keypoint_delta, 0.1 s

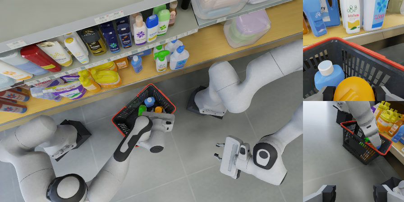R 358 897 -106, -67 67 31, 13 -31 94, 45. L 44 1008 127, 6 62 78, 100 2 -10, 46. Camera 1062, 0 98 18, 100 0 0

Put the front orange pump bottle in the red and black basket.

R500500500501499504500502496 L499501502512500500486499501
